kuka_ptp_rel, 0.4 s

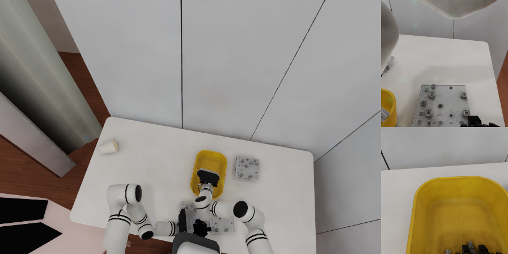R joints 81 117 -1 53 41 -54 -59, 459 -65 27, 62 -11 -78, -16 -99 0, 19. L joints -74 -103 32 -94 62 49 33, 203 -74 79, 14 -80 -59, -98 -17 0, 0. Camera 47 24 1359, 46 3 -89, 11 -99 2

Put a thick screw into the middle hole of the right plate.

R: PTP_REL {A1 -0.76, A2 1.21, A3 -0.18, A4 -3.35, A5 0.62, A6 1.90, A7 -1.79}
R: GRIP(14.1)
